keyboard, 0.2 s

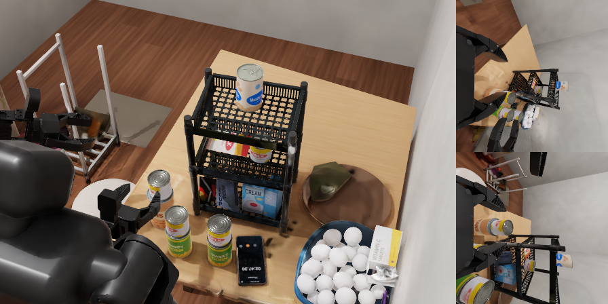R -224 1100 890, 31 18 93, 95 0 -32, 78. L -372 1032 1037, 90 35 27, 29 0 -96, 76. Camera 1337, 0 73 68, 100 0 0

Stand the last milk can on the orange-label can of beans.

esc
